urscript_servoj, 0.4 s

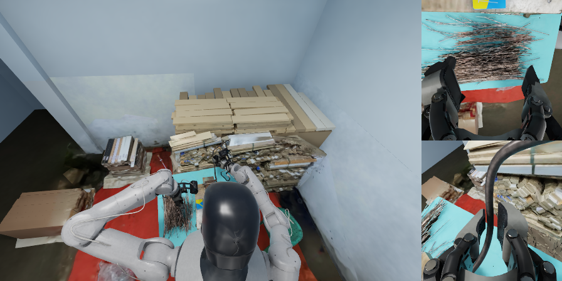R joints -33 -70 47 -81 -28 -6 33, 609 37 193, 61 77 -21, 73 -64 -25, 14. L joints -78 -28 58 -128 -20 -31 -62, 295 206 205, 5 -25 -97, -98 -19 0, 76. Camera -71 46 1128, 67 1 -74, 4 -100 2
servoj([-0.5675, -1.2220, 0.8118, -1.4210, -0.4958, -0.1029, 0.5696]) # right
rq_move(224) # right
servoj([-1.3687, -0.4927, 1.0172, -2.2269, -0.3492, -0.5487, -1.0835]) # left
rq_move(94) # left

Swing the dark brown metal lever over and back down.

servoj([-0.4936, -1.2951, 0.7984, -1.2433, -0.3661, -0.0241, 0.8141]) # right
rq_move(255) # right
rq_move(92) # left
